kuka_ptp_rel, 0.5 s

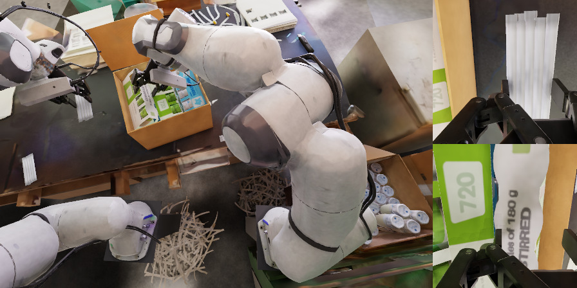R joints 31 35 9 -87 47 124 -13, 490 269 207, -29 62 -73, -30 66 69, 70. L joints 12 -19 9 -140 4 121 -7, 405 470 263, 0 0 -100, -42 91 0, 51. Camera 43 -70 825, 35 5 -94, 4 -100 -4

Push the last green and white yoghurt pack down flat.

R: PTP_REL {A1 2.89, A2 1.45, A3 -0.53, A4 1.91, A5 -2.73, A6 1.64, A7 3.64}
R: GRIP(70.4)
L: PTP_REL {A1 0.05, A2 0.06, A3 0.00, A4 0.03, A5 0.00, A6 0.00, A7 0.00}
L: GRIP(38.7)
